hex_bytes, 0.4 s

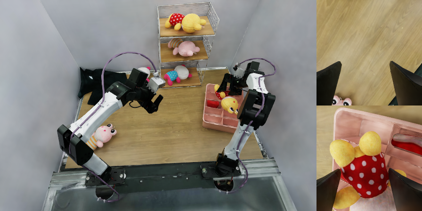R 390 808 648, -38 78 50, 90 43 1, 81. L -51 685 481, 53 74 40, 60 0 -80, 81. Camera 935, -2 83 56, 100 3 0

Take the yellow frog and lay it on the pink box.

7FD7FA7FE800800800002800800800800800800000
